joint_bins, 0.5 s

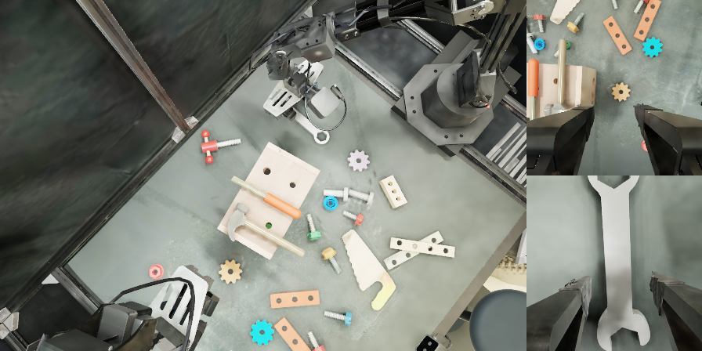R joints -51 20 14 11 70 -144, 249 -211 42, -33 0 -94, 1 100 0, 39. L joints 31 -15 6 -19 97 107, 102 191 306, -29 -22 -93, -27 95 -14, 34. Camera 115 62 807, 12 -13 -98, -74 -67 0

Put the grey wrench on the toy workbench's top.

131 136 142 130 106 123 185 128 128 128 128 128 128 164
